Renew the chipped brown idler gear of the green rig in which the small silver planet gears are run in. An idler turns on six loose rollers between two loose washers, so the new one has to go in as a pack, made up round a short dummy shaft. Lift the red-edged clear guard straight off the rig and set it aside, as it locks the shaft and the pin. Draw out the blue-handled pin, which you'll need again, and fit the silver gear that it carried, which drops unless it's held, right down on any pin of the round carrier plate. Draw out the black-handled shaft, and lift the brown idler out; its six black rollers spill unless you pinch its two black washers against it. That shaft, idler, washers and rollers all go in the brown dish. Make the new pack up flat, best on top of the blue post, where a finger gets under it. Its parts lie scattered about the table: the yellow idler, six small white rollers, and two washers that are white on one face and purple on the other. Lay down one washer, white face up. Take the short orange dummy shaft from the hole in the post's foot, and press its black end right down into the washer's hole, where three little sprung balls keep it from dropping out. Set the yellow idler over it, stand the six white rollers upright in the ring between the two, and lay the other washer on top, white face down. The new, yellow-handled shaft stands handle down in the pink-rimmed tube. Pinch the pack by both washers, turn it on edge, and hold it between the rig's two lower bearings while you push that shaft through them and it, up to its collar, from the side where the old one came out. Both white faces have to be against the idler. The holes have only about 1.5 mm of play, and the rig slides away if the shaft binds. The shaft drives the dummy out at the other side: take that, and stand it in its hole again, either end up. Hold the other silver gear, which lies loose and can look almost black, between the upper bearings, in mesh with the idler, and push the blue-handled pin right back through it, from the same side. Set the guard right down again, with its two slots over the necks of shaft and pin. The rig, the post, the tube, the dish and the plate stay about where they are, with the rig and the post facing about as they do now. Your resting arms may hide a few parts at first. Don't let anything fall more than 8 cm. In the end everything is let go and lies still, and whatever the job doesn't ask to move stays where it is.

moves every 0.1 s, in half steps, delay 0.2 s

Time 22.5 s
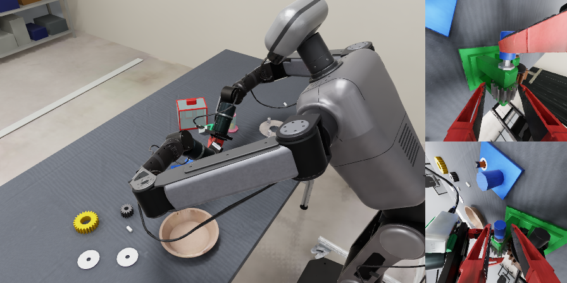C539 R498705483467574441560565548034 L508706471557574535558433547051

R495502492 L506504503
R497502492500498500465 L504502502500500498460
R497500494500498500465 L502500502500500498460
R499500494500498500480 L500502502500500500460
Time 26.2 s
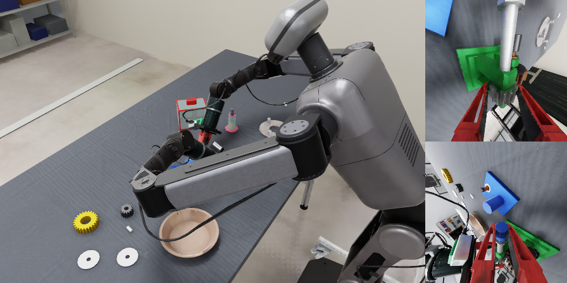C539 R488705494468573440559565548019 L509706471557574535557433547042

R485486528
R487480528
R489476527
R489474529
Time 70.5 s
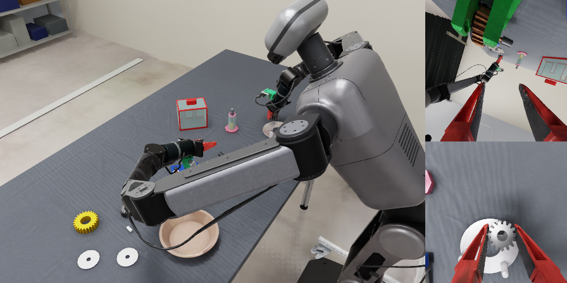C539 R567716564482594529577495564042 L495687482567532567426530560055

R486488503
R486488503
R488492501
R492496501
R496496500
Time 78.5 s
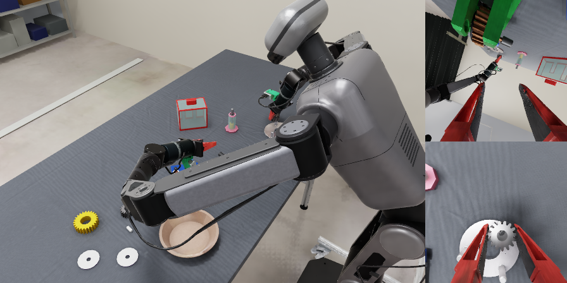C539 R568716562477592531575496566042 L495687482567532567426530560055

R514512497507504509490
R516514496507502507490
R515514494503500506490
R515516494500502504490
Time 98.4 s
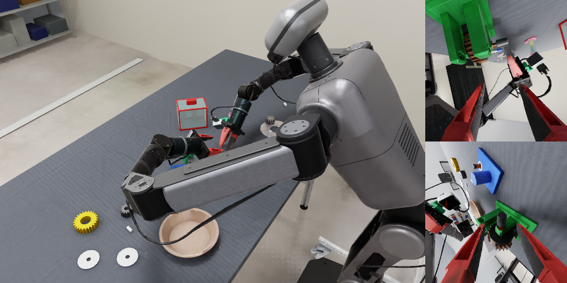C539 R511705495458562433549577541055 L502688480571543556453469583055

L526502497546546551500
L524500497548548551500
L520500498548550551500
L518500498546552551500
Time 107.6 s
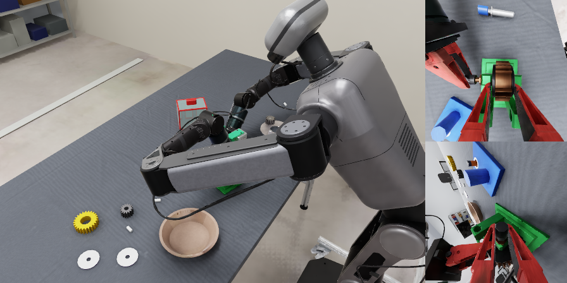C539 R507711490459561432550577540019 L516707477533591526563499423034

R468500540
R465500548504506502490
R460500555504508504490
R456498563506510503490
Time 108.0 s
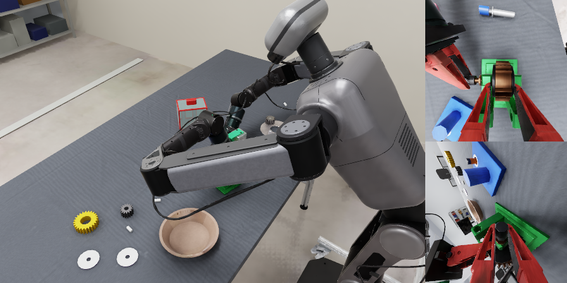C539 R506711490463561430549577540019 L516707477532591527564500423034

R455498567507510505490 L506502497
R473496547 L504502500
R485498532 L504502500
R487498530 L504502500
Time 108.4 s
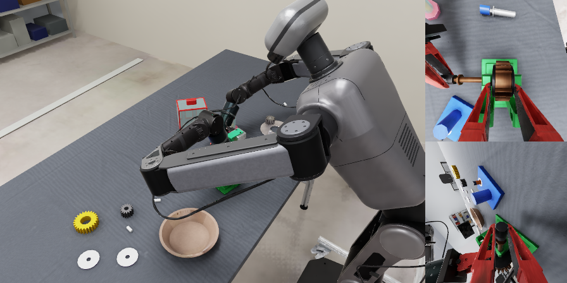C539 R498711500458561433549578540019 L516707477532591527564500423034

R487496530
R489492529
R493488529
R495484531
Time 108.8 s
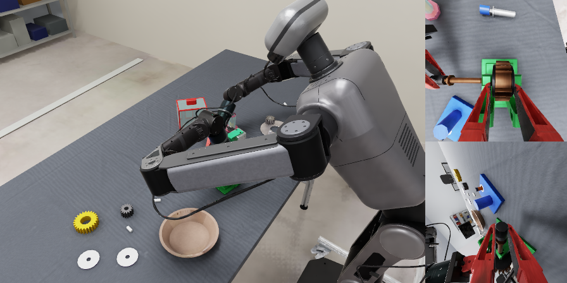C539 R495710502458560432549578539019 L516707477532591526564500423034

R497478532
R498476534
R500480534
R501484532
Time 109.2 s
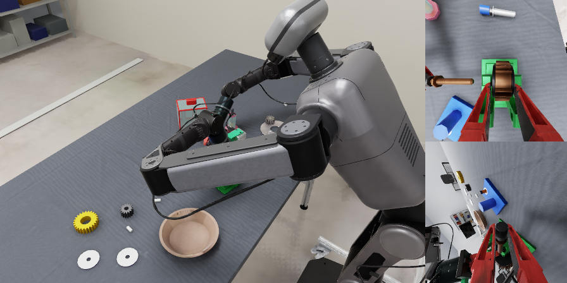C539 R493706505459560432549578539019 L516707477532591526564500423034

R503484530
R505490528
R505496526
R508500521
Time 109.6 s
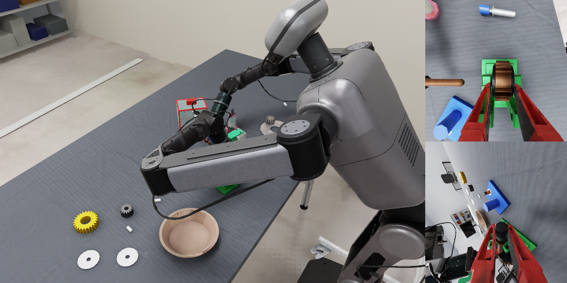C539 R492704506459560432548578540019 L516707477532591526564500423034

R508500521
R508500519
R508500519
R506500515
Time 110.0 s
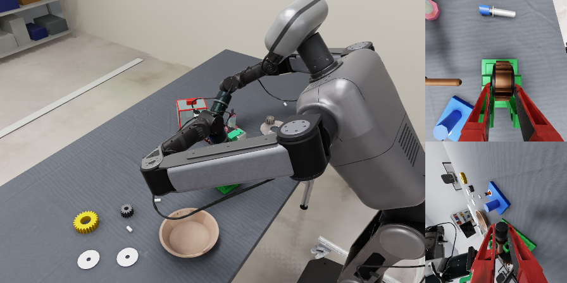C539 R492703507459561432549578540019 L516707478532591526564500423034

R503500508
hold
hold
hold
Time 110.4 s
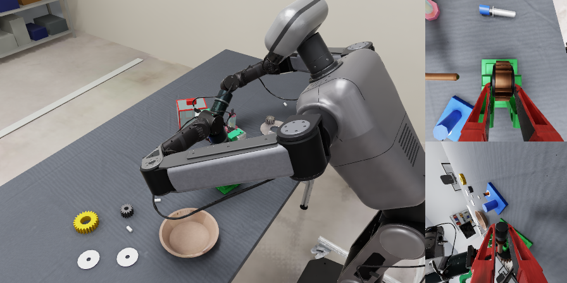C539 R493703509459561433549577540019 L516707478532591526564500423034

L500488500
L500476500
L502466500
L500462500
L500462498
L498462498
L498468498
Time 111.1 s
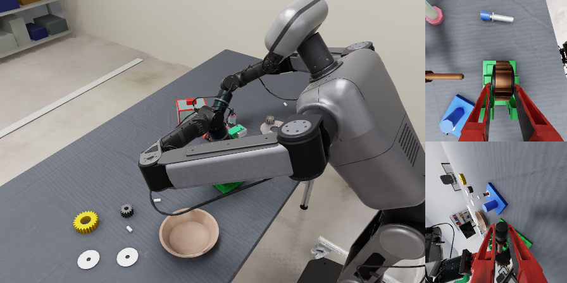C539 R493703509459561433549577540019 L516701478533591526564499423034

L496468500
L496466498
L496466500
L488480503
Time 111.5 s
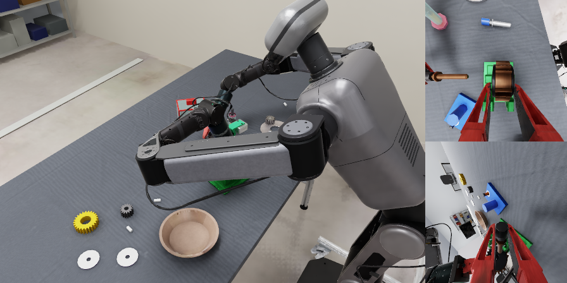C539 R493703509459561433549577540019 L517696477534591526563498422034

L485490506502498504490
L477494512505496508490
L475494513505496508490
L475496513505496508490
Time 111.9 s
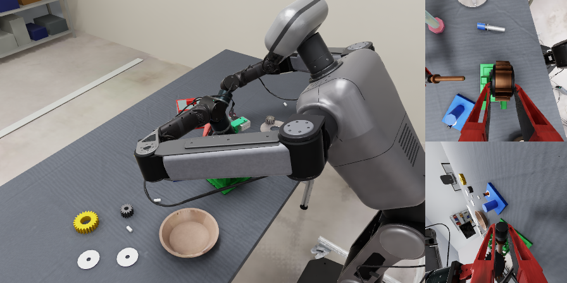C539 R493703509459561433549577540019 L519694476536590524562496422034

L475496513505496508490
L481496508503496506490
L486498503
L492500503
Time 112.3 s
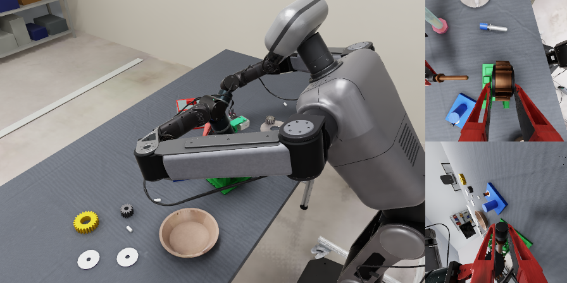C539 R493703509459561433549577540019 L518693477534591525563498422034

L494500503
hold
hold
hold
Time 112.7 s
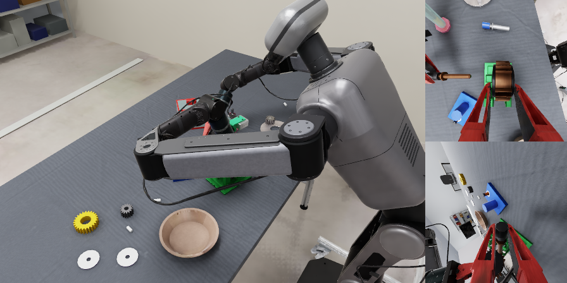C539 R493703509459561433549577540019 L517693477533591526563499423034

hold
L499484490500498500490
L495454470498494498490
L494446462496492498490
L492466479
L493488495
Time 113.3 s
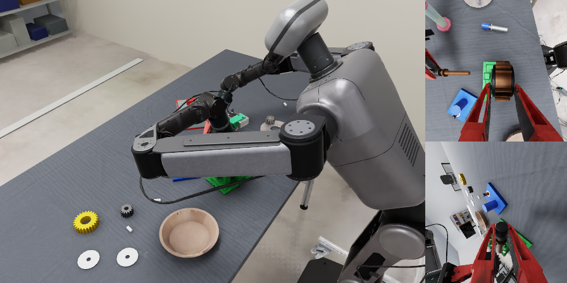C539 R493703509459561433549577540019 L517688474533591525565497424034

hold
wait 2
L482490482498496500490
L451474451494486501490
L436468442494482501490
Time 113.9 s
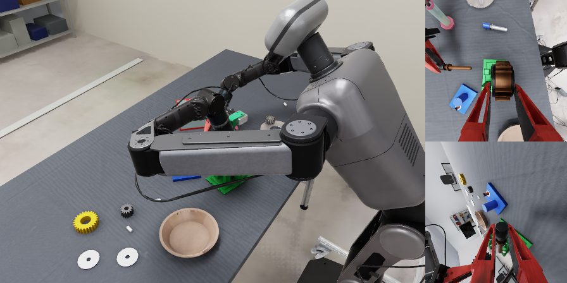C539 R493703509459561433549577540019 L515685472532591525567497426034

L452478467498486502490
L479492490
hold
hold
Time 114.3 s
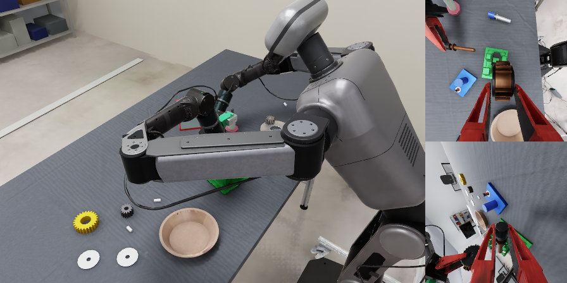C539 R493703509459561433549577540019 L507681464530592525573495432034

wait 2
L491506491498492496490
L462522464487470491490
L426546423474440483490
L395566378463416476490
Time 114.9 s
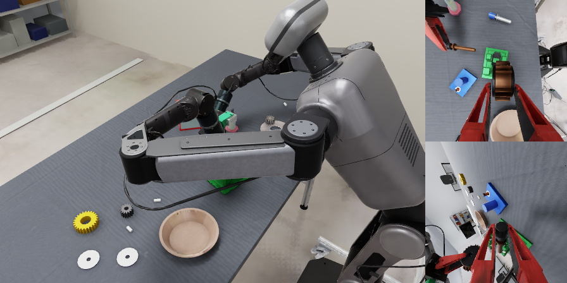C539 R493703509459561433549577540019 L506682463531592525577491437034

L389576341457402472490
L400576315453398473490
L422568311455406477490
L448552335462422480490
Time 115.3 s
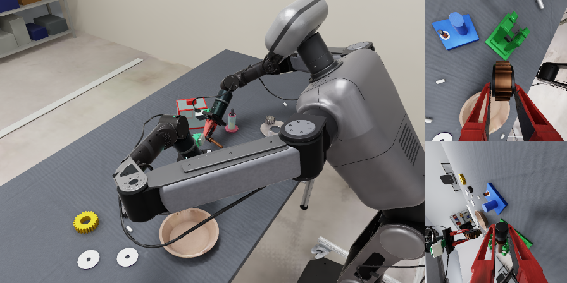C539 R493703509459561433549577540019 L489693442532592521595470489034

L474530384474450487490
L492514443489478493490
L504504481498494496490
L506502495
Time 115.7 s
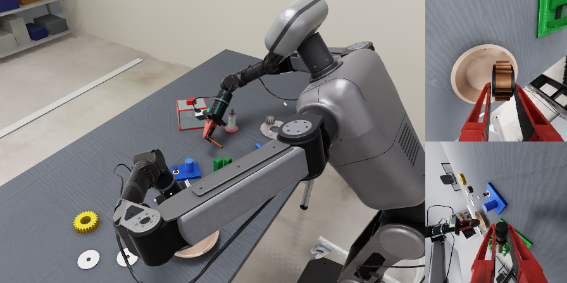C539 R493703509459561433549577540019 L478701416533593516585464538034

L506500495
L506500495
L506500495
L506500497
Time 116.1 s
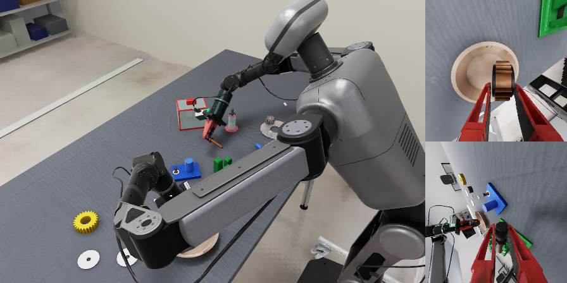C539 R493703509459561433549577540019 L478701415533593517584463539034

L504500498
hold
hold
hold
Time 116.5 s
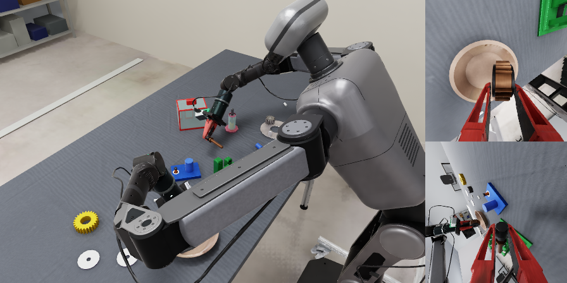C539 R493703509459561433549577540019 L479701415534593516584463539034

L500502498500500498490
L500506498502500496490
L498510498505500489490
L496514500506500485490
L496518498506498483490
L496520498508498481490
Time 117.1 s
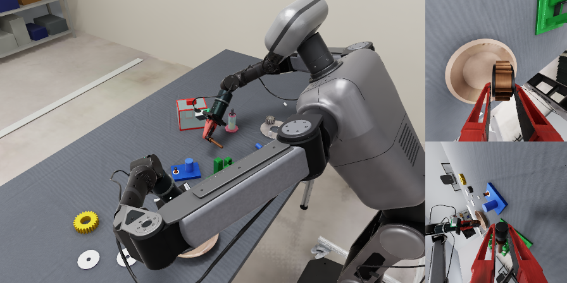C539 R493703509459561433549577540019 L479702415539591518582458537034

L498520500510498479490
L498522500508498479490
L500522500508498479490
L500522500508500479490
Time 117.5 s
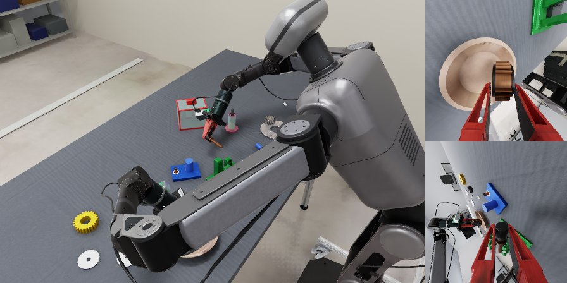C539 R493703509459561433549577540019 L478706414551583524575444535034

L500522500508500477490
L500522502508498477490
L502520500508498477490
L504520500508500479490
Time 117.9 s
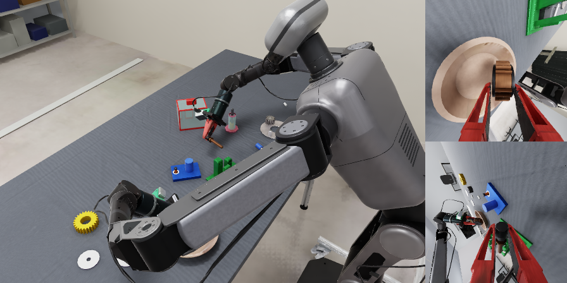C539 R493703509459561433549577540019 L478710414561574529567433531034

L504518500506500479490
L504516502506500481490
L504512504504502483490
L504508504505502487490
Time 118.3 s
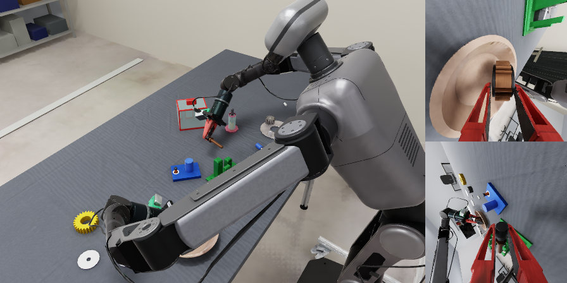C539 R493703509459561433549577540019 L477713413569564533558423528034

L506504503503500492490
L506500501501500492490
L504498500
L504498502
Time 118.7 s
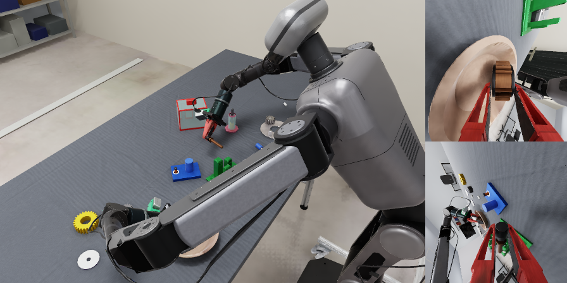C539 R493703509459561433549577540019 L477715413573559534553419526034

L504498502502502498519
L504498502502502498519
L502498500500500498516
hold
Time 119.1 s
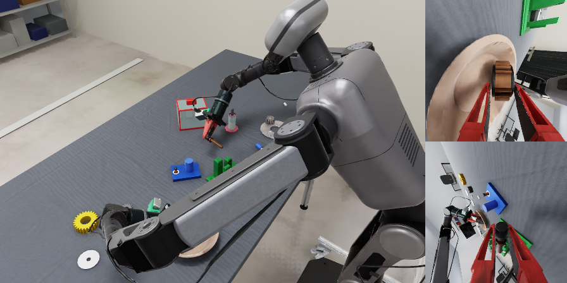C539 R493703509459561433549577540019 L478715414574557534552418525042

hold
hold
hold
L491494495
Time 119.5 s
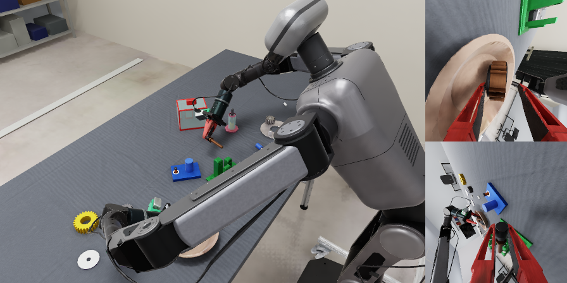C539 R493703509459561433549577540019 L478715414575557534551418525051

L483488492
L475482491
L473478491
L477482492
L481478494
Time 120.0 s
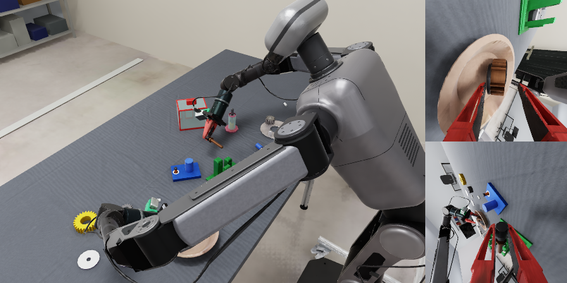C539 R493703509459561433549577540019 L475712412575557533551418525052

L485476494
L487470495
L487468493
L491470495
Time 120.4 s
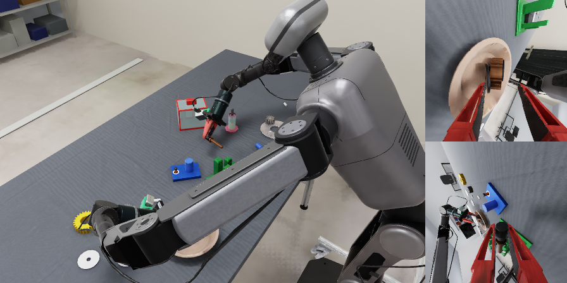C539 R493703509459561433549577540019 L473709412575557533551418524052

L493482495
L495494494
L497500494
L497500494
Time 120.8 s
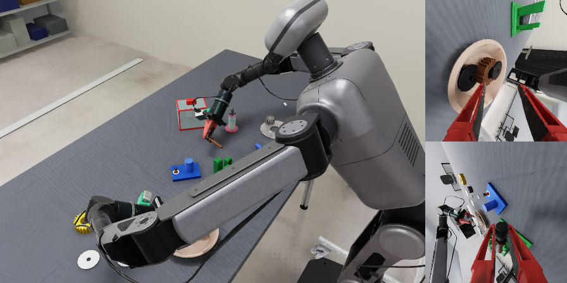C539 R493703509459561433549577540019 L471705412575557534551418524052

L497500494
L498500496
hold
hold
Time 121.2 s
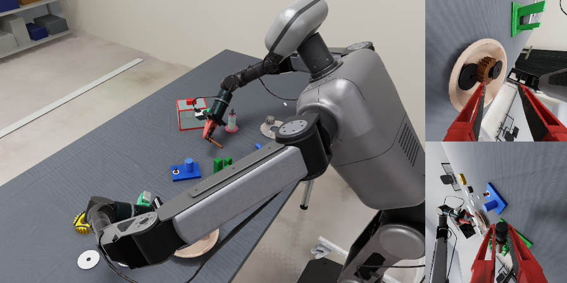C539 R493703509459561433549577540019 L471705411575557534551418525052

hold
L501500506
L507502525502494502500
L514502553504490502500
L522500576506486501500
L530494593510482499500
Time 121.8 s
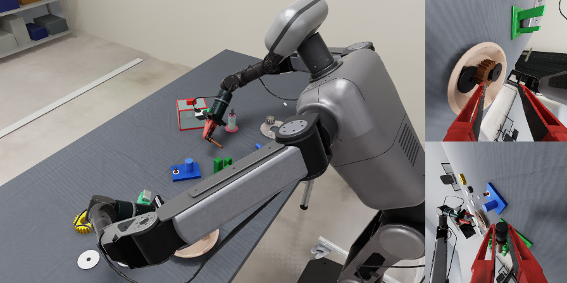C539 R493703509459561433549577540019 L472705414573557537551418526052

L540486608512480497500
L546480614511476493500
L552472615513476489500
L558464611513476487500
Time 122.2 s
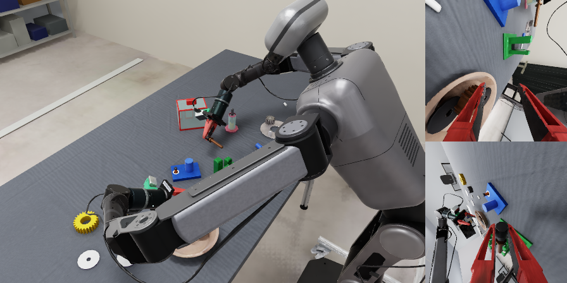C539 R493703509459561433549577540019 L477702436565554554545416530052

L557460603512476485500
L556456591512478483500
L550456575510480483500
L545460560508484483500
